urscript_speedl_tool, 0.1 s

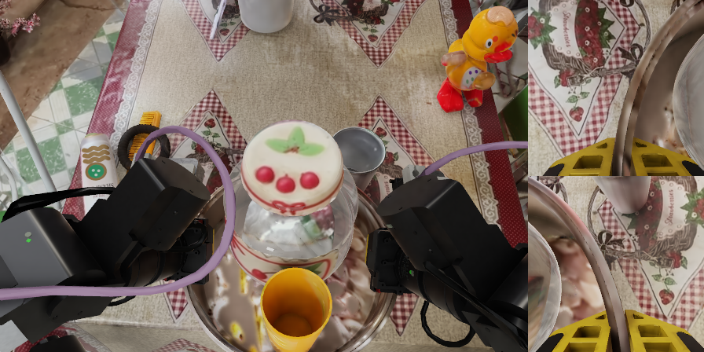R 139 522 209, -18 82 55, 98 20 2, 7. L -94 520 219, 25 84 48, 97 -20 -15, 7. Camera 657, -2 86 51, 100 2 0

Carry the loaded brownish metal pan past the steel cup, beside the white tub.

speedl(in_tool([0.111, 0.001, 0.009, 0.00, 0.00, 0.00]), a=5) # right
rq_move(255) # right
speedl(in_tool([0.121, 0.009, 0.012, -0.03, 0.00, 0.06]), a=5) # left
rq_move(255) # left
